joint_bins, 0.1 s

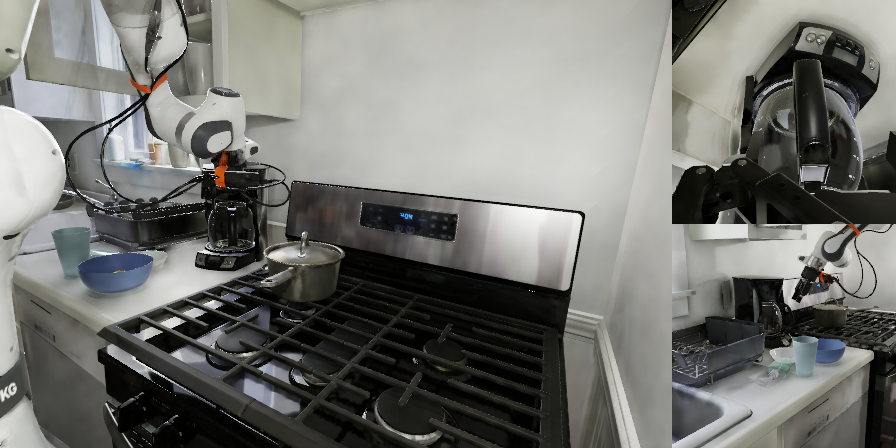R joints 21 22 3 -114 26 162 -42, 654 300 198, 35 34 -87, -69 73 0, 87. Camera -79 -449 385, 86 47 -21, 49 -87 4

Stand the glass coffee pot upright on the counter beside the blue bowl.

128 136 129 135 127 129 126 254
